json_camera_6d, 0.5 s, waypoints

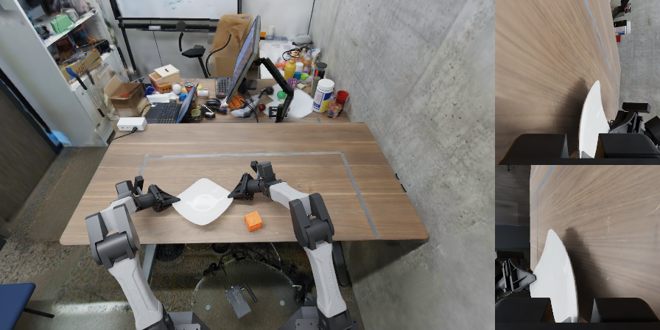R -72 138 986, -87 12 49, 47 55 69, 7. L -294 150 968, 69 -20 69, 38 -71 -59, 4. Camera 888, 1 -65 -76
{"right": {"position": [-0.072, 0.138, 0.986], "rotation": [0.185, -0.827, 0.532, 0.465, 0.550, 0.694], "gripper": 0.007}, "left": {"position": [-0.294, 0.150, 0.968], "rotation": [-0.610, -0.671, 0.421, 0.382, -0.714, -0.587], "gripper": 0.004}}

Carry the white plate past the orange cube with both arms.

{"right": {"position": [-0.106, 0.157, 0.981], "rotation": [0.179, -0.858, 0.482, 0.405, 0.511, 0.758], "gripper": 0.000}, "left": {"position": [-0.324, 0.185, 0.956], "rotation": [-0.579, -0.725, 0.372, 0.397, -0.650, -0.649], "gripper": 0.000}}
